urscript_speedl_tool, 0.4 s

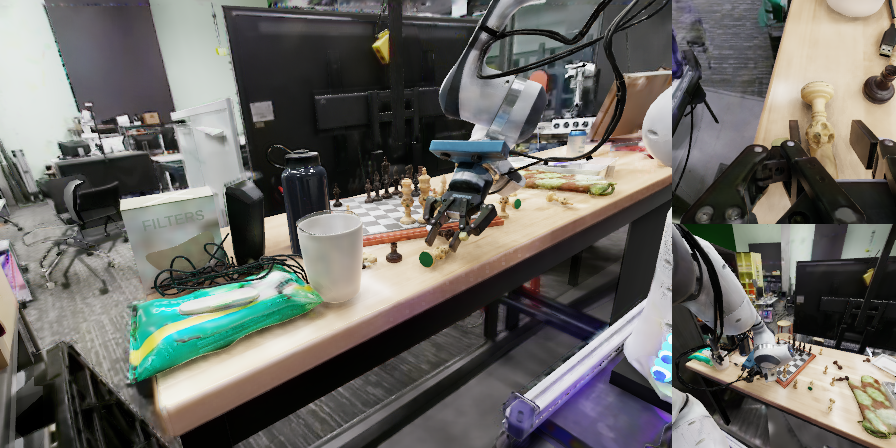R 177 242 566, -56 64 -52, -68 0 73, 46. Camera 273, -3 31 95, 100 9 0

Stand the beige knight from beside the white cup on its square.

speedl(in_tool([-0.011, 0.000, 0.023, 0.00, -0.01, 0.00]), a=5)
rq_move(120)
